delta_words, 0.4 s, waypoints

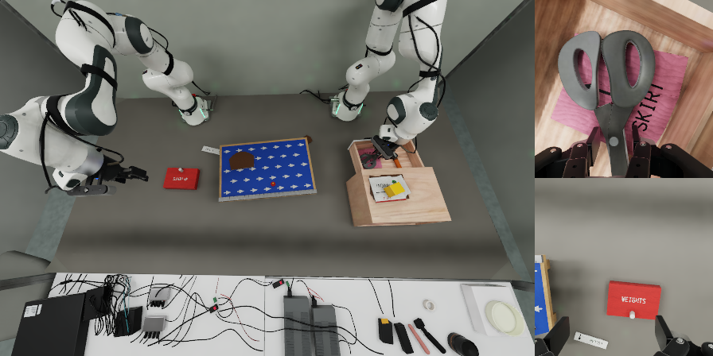R -534 636 224, 3 100 4, -100 3 -6, 89. L 567 911 450, 0 100 0, -47 0 88, 37. Camera 1054, -4 94 33, 100 4 0

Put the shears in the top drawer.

R open 1 L right 0 tipaway 0 open 10
